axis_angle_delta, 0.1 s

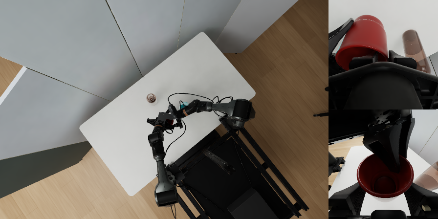R 290 54 151, 22 86 -46, 97 -26 -1, 78. L 320 67 191, 26 -39 -88, 83 56 -1, 19. Camera 294 74 1164, 6 -5 -100, -65 -76 0

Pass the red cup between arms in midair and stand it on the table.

right position: 0.0 0.0 0.0; rotation: -0.11 0.90 -0.41 0.4; gripper: 3.6
left position: -0.1 0.0 0.0; rotation: -0.13 0.07 -0.99 0.5; gripper: 4.0
